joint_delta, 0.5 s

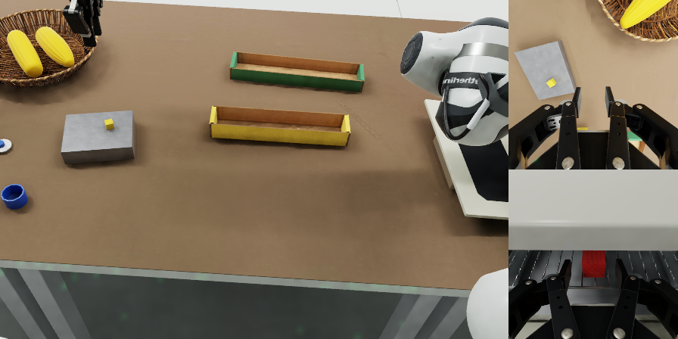R joints 2 0 0 -143 -73 107 140, 437 -581 119, 4 -92 -39, -100 -4 1, 55. L joints -17 3 3 -113 -2 116 -96, 559 286 171, 0 0 -100, 100 -5 0, 35. Camera -246 -17 721, 66 -1 -75, 3 -100 4

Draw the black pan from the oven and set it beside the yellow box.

R491498492499489511495458 L500500500500500500500501
